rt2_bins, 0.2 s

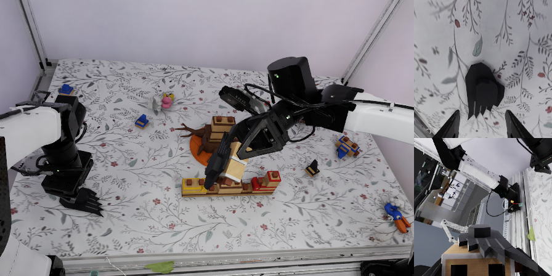R 178 63 280, -56 80 -19, 54 19 -82, 74. L 231 387 55, -1 0 -100, 97 -24 -1, 52. Camera -122 206 699, 62 -18 -77, -10 -98 15

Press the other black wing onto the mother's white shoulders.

0 128 128 128 128 128 128 90 128 128 122 128 129 128 115
